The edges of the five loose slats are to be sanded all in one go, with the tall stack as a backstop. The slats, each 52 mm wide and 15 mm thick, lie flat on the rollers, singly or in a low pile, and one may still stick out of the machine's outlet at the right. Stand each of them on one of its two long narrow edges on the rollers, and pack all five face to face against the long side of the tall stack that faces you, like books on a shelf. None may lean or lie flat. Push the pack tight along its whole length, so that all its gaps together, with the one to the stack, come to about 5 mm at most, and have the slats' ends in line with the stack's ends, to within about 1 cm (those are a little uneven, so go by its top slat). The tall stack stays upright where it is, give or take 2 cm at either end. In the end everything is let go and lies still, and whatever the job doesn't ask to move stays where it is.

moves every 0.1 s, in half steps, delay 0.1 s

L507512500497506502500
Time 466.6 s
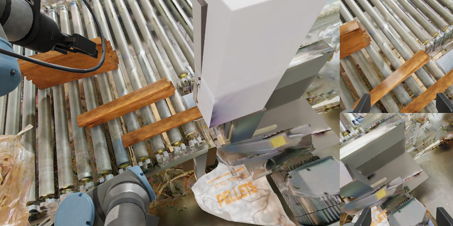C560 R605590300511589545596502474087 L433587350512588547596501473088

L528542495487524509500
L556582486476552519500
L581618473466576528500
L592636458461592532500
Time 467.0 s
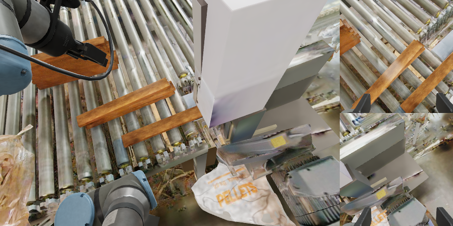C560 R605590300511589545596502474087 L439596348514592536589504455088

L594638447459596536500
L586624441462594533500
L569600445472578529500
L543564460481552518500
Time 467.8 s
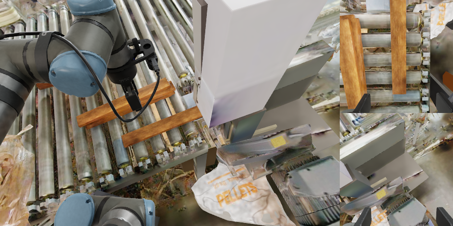C560 R605590300511589545596502474087 L459625336500600500533500406088

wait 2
L501508504
L508530519502500499500
L518566534502498496500
L531602544503498493500
L539628546502498492500
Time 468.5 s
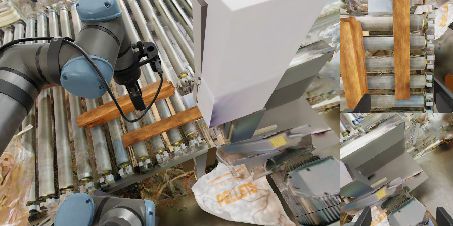C560 R605590300511589545596502474087 L461632340501600501533501406088

L543644541503500491500
L544654528503500491500
L542654512503498491500
L542646498502498492500
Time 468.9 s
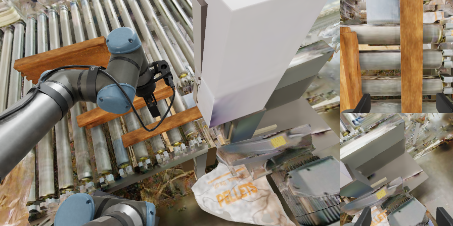C560 R605590300511589545596502474087 L469658346507600503533501406088

L536628485502498492500
L530608480502500492500
L521580478503500493500
L515550483
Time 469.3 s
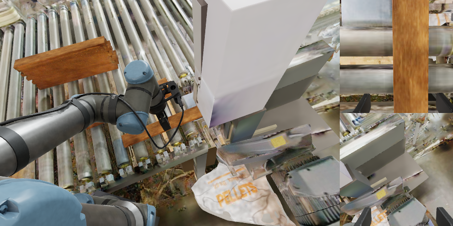C560 R605590300511589545596502474087 L475680344512599505534500406088

L508522490
L502506496
hold
hold
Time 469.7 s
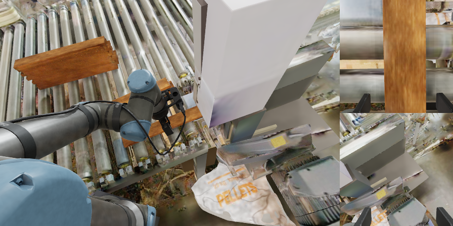C560 R605590300511589545596502474087 L476684343513599505533501406088

hold
L500500500499498498460
L501500502500500500460
L500500500500500500460
L500500500500500500460
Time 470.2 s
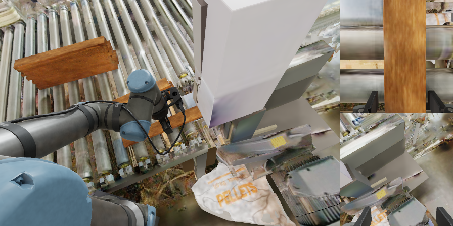C560 R605590300511589545596502474087 L476684342513599505534500406062

L498500501500500500460
L498500501500500500460
L500500500500500500460
L500500500500500500460
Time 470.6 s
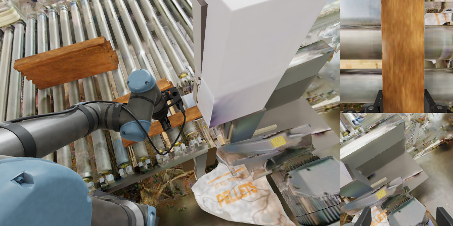C560 R605590300511589545596502474087 L476684343513599505534500406053

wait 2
L488498496
L478496493
L474494491
L474494491
L472494491
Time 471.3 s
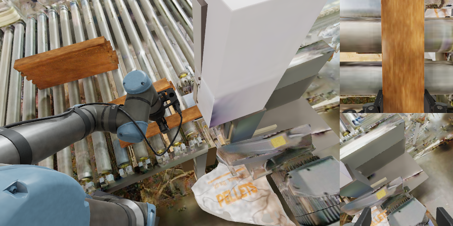C560 R605590300511589545596502474087 L473684341513599505534500406053

L468494488
L470494489
L470494489
L478496493
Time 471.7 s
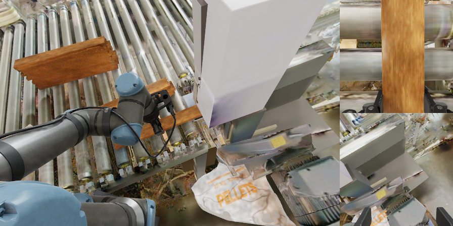C560 R605590300511589545596502474087 L468683339513599505534500406053

L477494492
L475492493
L469490490
L469490490
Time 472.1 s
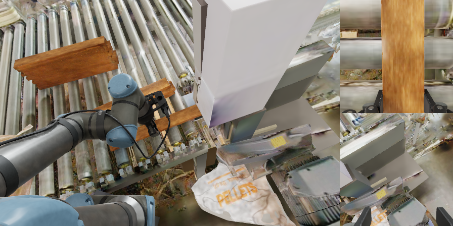C560 R605590300511589545596502474087 L463682338513599505534500406053

L469492487
L470490489
L470492489
L474492491
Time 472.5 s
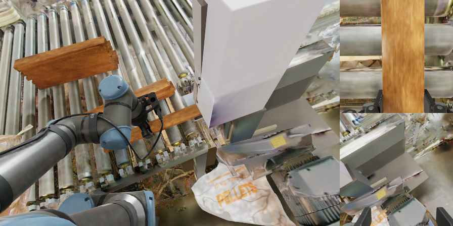C560 R605590300511589545596502474087 L458681336513599505534500406053

L448472480
L420450473
L408420469
L423408473
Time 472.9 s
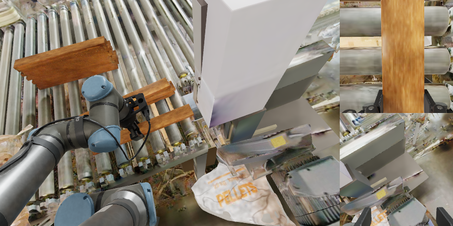C560 R605590300511589545596502474087 L447675332513599505534500406053

L444404507490514500490
L455412536480526499490
L458426563473536499490
L456432567473536499490
